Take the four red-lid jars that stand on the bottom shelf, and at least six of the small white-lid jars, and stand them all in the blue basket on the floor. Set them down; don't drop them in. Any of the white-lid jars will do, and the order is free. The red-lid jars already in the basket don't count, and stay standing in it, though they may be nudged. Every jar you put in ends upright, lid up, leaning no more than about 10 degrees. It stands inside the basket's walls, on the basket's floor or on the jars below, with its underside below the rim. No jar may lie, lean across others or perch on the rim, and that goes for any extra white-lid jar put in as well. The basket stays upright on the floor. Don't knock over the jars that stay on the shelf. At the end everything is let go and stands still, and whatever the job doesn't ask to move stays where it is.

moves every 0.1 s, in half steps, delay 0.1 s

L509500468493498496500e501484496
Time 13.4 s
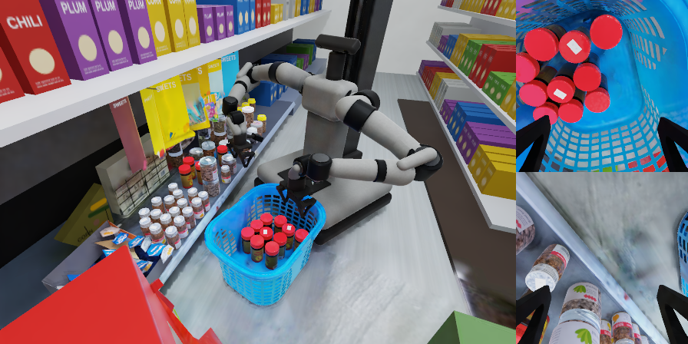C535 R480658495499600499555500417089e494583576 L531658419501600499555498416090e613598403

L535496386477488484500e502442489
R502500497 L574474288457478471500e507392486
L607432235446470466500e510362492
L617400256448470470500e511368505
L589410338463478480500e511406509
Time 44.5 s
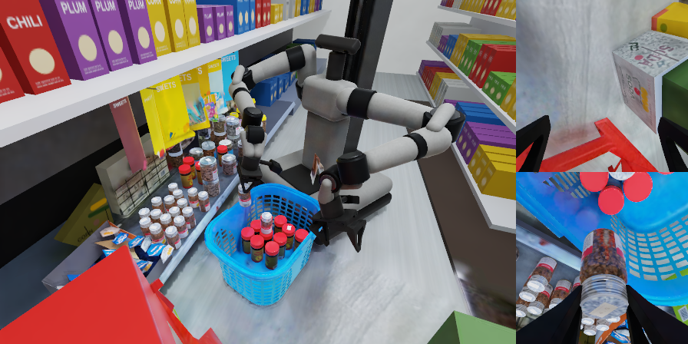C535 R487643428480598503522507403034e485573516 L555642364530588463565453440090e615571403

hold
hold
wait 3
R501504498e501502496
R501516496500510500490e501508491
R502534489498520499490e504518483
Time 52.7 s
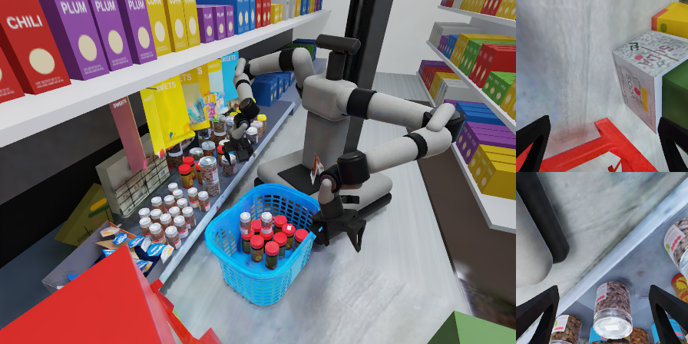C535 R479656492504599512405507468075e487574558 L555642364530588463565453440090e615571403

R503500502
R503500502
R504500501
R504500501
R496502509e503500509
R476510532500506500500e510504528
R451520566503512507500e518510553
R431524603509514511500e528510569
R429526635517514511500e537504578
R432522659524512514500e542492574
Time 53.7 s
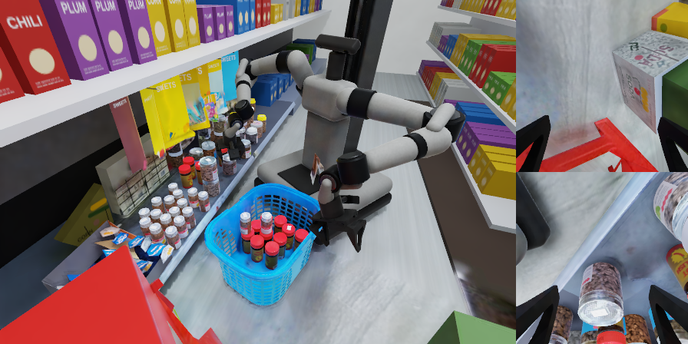C535 R467659506497599515403501475075e491575567 L555642364530588463565453440090e615571403

R444514667530508513500e543482565
R460504654531504511500e538476552
R473496624529502510500e530476534
R491496578519500503500e518482519
R500496529508498498500e509490508
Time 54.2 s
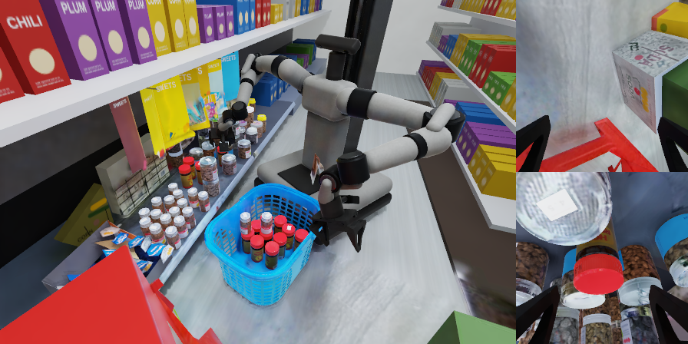C535 R454661541487591538402494480075e499572580 L555642364530588463565453440090e615571403

R502496504
R502496497
R504498498
R504498498
hold
hold
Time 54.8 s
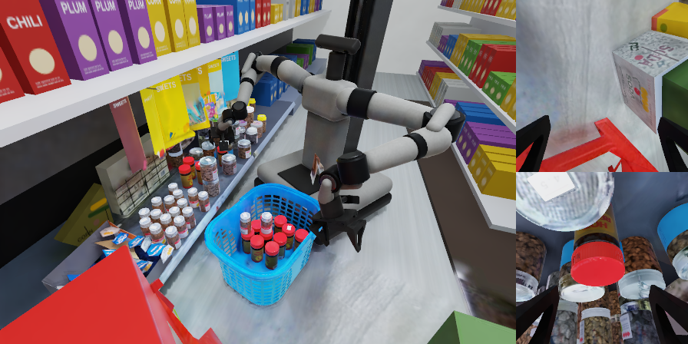C535 R453660543486591540402494479075e499571580 L555642364530588463565453440090e615571403

hold
hold
hold
R501518506501498498500e498508499
R502552516504494493500e492528497
R502566523507494493500e491536496
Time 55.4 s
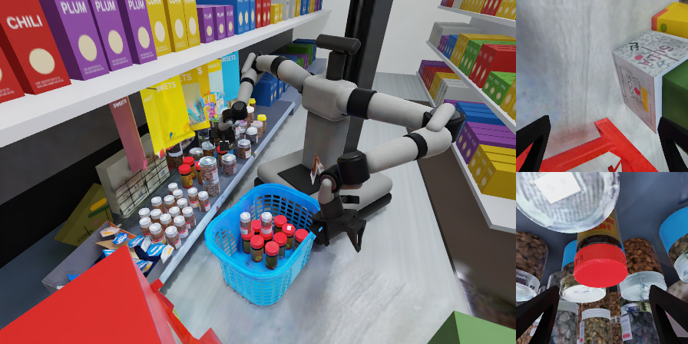C535 R454662543487591541403496478075e499572580 L555642364530588463565453440090e615571403

R504544512503498495500e493526496
R498512499
R492500497
R493500500
R493500500
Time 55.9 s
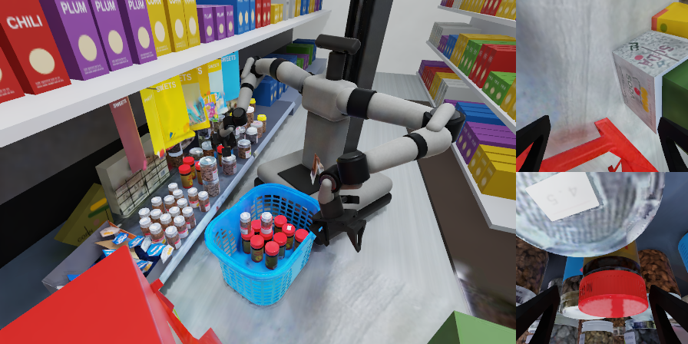C535 R455669546490590543403501476075e499576580 L555642364530588463565453440090e615571403

R493500500
R493500500
R493500500
hold
hold
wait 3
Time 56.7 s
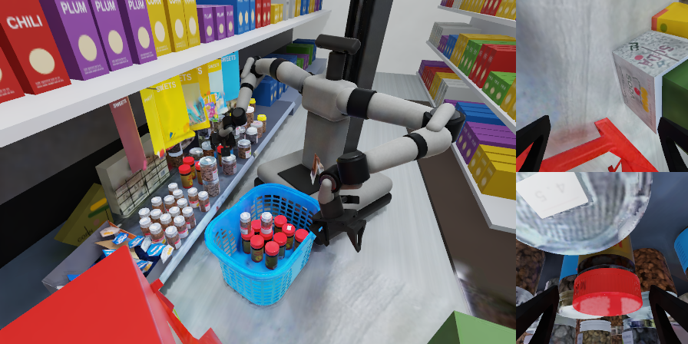C535 R454669546489590543403500476075e498576580 L555642364530588463565453440090e615571403

hold
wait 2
R500500500500500500460
R501500498500500500460
R500500500500500500460
R502500501500500500460
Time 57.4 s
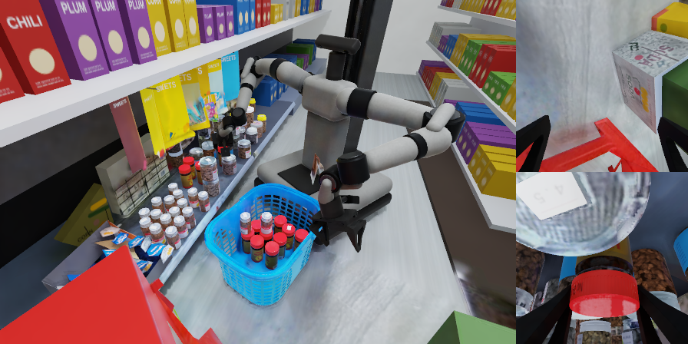C535 R454669546489590542403500476050e498576580 L555642364530588463565453440090e615571403

R503500499500500500460
R502500501500500500460
R502500501
hold
R498496499502496501490
R494494498501492503490
R484488494503484507490
R479482491504480508490
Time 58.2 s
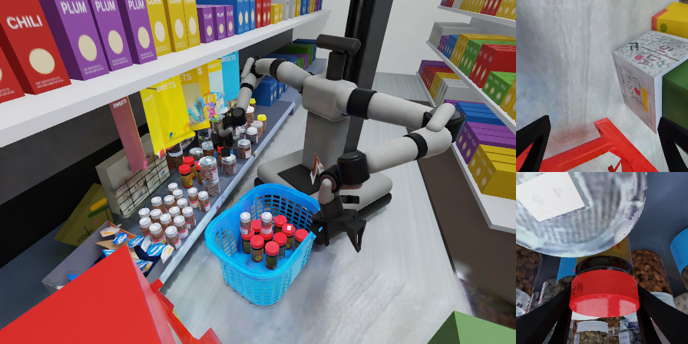C535 R453669545487590542404499473050e499576580 L555642364530588463565453440090e615571403

R473474487507472512490
R466466482508468513490
R472468467507464512490
R481472453504464508490
R489476437504464505490e496490488
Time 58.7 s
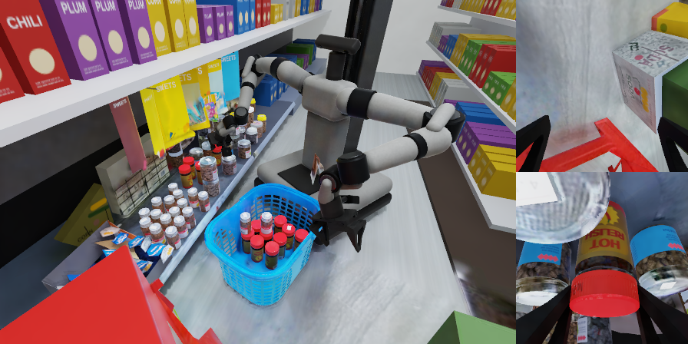C535 R447665539469586540415493448050e499574580 L555642364530588463565453440090e615571403

R492478430502464504490e492492483
R487480443499476504490
R483472443499476509490
R498480438502472504490
R503484449502478501490
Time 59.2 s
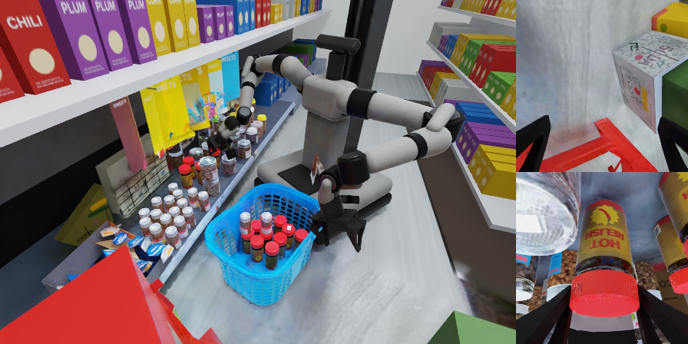C535 R446662525458585532431494428050e498574577 L555642364530588463565453440090e615571403

R523492448501482496490
R539498449504480491490
R547500440503478488490e487498477
R548498438502478489490e486494474
R543492442502480489490
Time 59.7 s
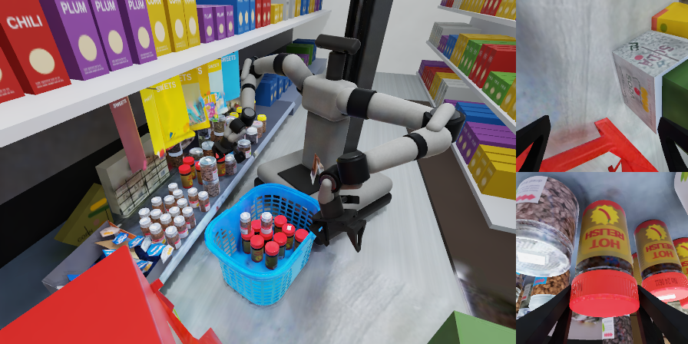C535 R455663513461588527445501417050e496575574 L555642364530588463565453440090e615571403

R535490451503482492490
R529494471504488493490
R529494474503488495490
R526492476502488497490e493484481
R526492476502488497490e493480478
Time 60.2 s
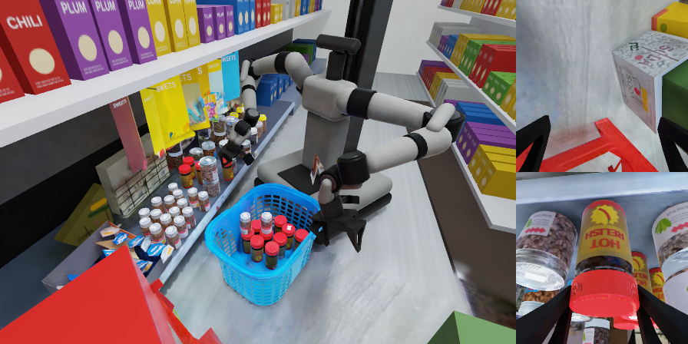C535 R464663504465590525455507411050e493576570 L555642364530588463565453440090e615571403

R513488477501490498490
R503488481502494501490
R508494488503494499490
R510496492e497484486
R506494494502496501490e497478486
